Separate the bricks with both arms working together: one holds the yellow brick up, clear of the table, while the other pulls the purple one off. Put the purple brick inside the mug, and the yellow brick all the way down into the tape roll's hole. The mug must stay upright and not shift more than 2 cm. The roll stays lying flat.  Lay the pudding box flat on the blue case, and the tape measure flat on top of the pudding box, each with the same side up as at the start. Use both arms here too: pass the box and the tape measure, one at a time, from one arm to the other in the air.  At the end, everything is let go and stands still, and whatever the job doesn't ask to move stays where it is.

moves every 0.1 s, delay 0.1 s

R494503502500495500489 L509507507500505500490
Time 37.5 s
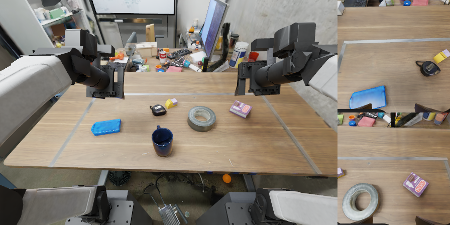C546 R569578350502567574600499499074 L446582352502572569600501495073

R489505505500489501489 L517513514500511500490
R483508507501483501500 L526521521500516499495
R478512508500479501507 L533531526498521500505
R479515507499480501500 L530534522497519500500
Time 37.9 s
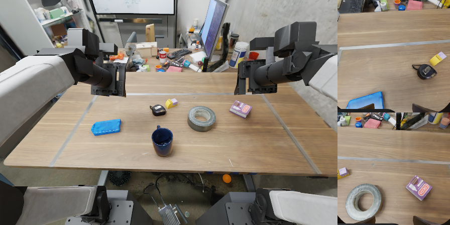C546 R567577351496565576600499506064 L449582356508570571599501488064

R478521507498479501500 L531536521496520500500
R476526507496478501500 L532536521497521500500
R478528505495480501500 L529536518497520500500
R477530504495479501500 L531537520497521500500
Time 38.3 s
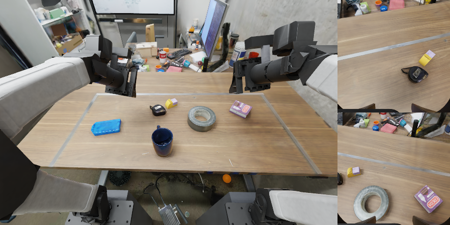C546 R562577354480562576597500525063 L459590364522570567595500468062

R475530504496477501500 L532535521497522500500
R477528503496479501500 L530532519498520500500
R475529504496478501500 L532530521498521500500
R474529503496477501500 L534526524500522500500
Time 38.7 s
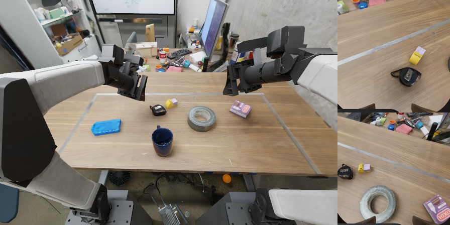C546 R557580356467562572591501541063 L466598369534572560588499452062

R476528502496478501500 L531521524501519500500
R476527503496478501500 L532525523500520499500
R475525503497477501500 L533529521499522500500
R477521503498479501500 L530528520499520500500
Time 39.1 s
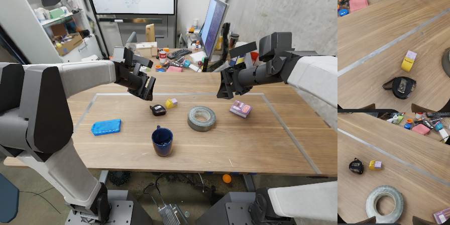C546 R552585357456562564583502555063 L473602376543571556579499439062

R476518505499478501500 L532531518499521500500
R475514507500476501500 L534533517498522500500
R477512506500479501500 L530530514498520500500
R475516503498477502500 L529533511497520500500
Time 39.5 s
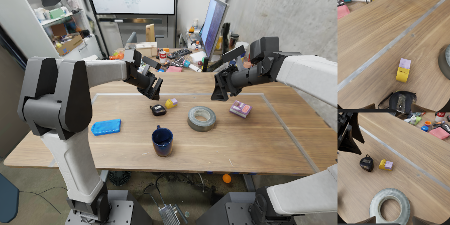C546 R546588360444561556571501570063 L481607384553570548567500426062

R473520500497475502500 L527536505496520500500
R470523501496472502500 L520532500495516500500
R469525499496470502500 L513529492494511501500
R469526496495470502500 L507524486493507501500
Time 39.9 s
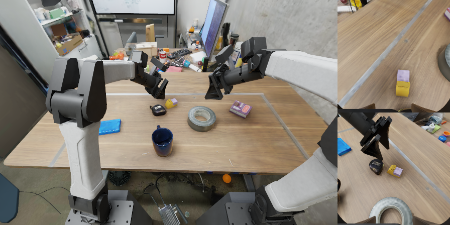C546 R539590365433559544555500584063 L488611390561567542555503417062

R470525495496470502500 L505522487492504501500
R470525494495470502500 L504522487492504501500
R471524493495471502500 L504522487492503502500
R479522490494478502500 L503522487492503502500
